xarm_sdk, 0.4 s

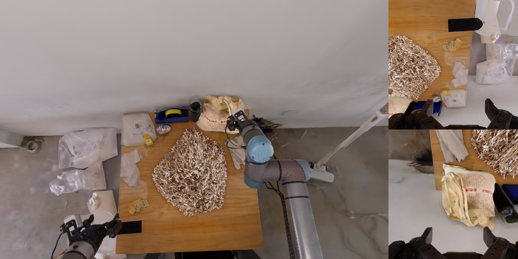R 758 -199 342, 62 -2 -79, -3 100 -6, 87. L 374 358 405, 46 -2 -89, 1 100 -2, 88. Camera 467 25 1280, 25 -1 -97, -3 -100 0
right.set_servo_cartesian([757.8, -199.0, 341.5, -175.9, 37.8, -175.7])
right.set_gripper_position(849)
left.set_servo_cartesian([374.4, 358.4, 405.3, -178.8, 27.6, -179.9])
left.set_gripper_position(850)

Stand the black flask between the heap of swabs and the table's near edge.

right.set_servo_cartesian([818.9, -46.7, 268.2, -178.6, 43.5, -176.7])
